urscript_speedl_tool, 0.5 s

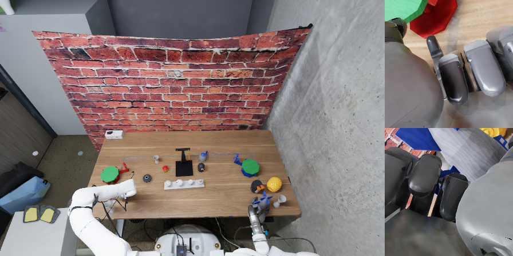R 446 1279 450, 76 -17 63, 64 0 -77, 75, tips -76 -121 230, -72 -213 229, -30 -139 134, -6 -137 139, 10 -146 127. L -554 1272 586, -56 11 82, 13 99 -4, 31, tips -59 150 218, -59 191 219, -28 153 120, -7 157 116, 12 162 110. Camera 1339, -1 76 65, 100 1 0

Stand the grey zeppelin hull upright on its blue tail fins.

speedl(in_tool([0.000, 0.000, 0.009, 0.01, 0.00, 0.02]), a=5) # right
rq_move(225) # right
set_thumb([0.009, -0.019, 0.001]) # right
set_index([0.007, 0.021, 0.002]) # right
set_middle([0.000, 0.000, 0.000]) # right
set_ring([0.000, 0.000, 0.000]) # right
set_little([0.000, 0.000, 0.000]) # right
speedl(in_tool([0.000, 0.000, 0.000, 0.00, 0.00, 0.00]), a=5) # left
rq_move(165) # left
set_thumb([0.000, 0.000, 0.000]) # left
set_index([0.000, 0.000, 0.000]) # left
set_middle([0.000, 0.000, 0.000]) # left
set_ring([0.000, 0.000, 0.000]) # left
set_little([0.000, 0.000, 0.000]) # left
